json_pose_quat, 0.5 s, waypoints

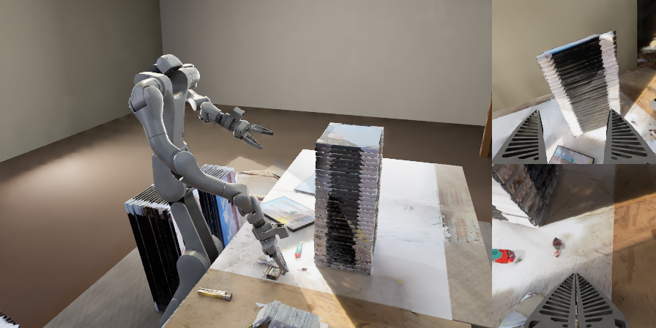R 573 -98 23, 46 10 -88, 21 -98 0, 0. L 364 254 485, 94 -1 -35, -12 -95 -29, 119. Camera 967 -1663 1095, -32 88 -34, 94 35 0
{"right": {"position": [0.573, -0.098, 0.023], "rotation": [0.026, -0.964, -0.101, -0.243], "gripper": 0.000}, "left": {"position": [0.364, 0.254, 0.485], "rotation": [0.086, -0.810, 0.132, -0.565], "gripper": 0.119}}

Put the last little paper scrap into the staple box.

{"right": {"position": [0.572, -0.098, 0.016], "rotation": [0.027, -0.964, -0.101, -0.242]}}
